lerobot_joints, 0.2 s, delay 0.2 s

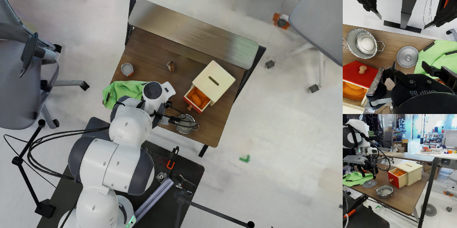R joints 6 35 0 -130 -2 165 -7, 513 65 54, 0 0 -100, -26 97 0, 87. Camera 350 -88 1388, 11 5 -99, 44 -90 0
{"j1.pos": 6.4, "j2.pos": 34.6, "j3.pos": 0.3, "j4.pos": -129.8, "j5.pos": -2.0, "j6.pos": 164.9, "j7.pos": -6.8, "grip.pos": 100}

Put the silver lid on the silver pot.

{"j1.pos": 6.4, "j2.pos": 34.4, "j3.pos": 0.4, "j4.pos": -130.1, "j5.pos": -2.0, "j6.pos": 164.9, "j7.pos": -6.9, "grip.pos": 100}
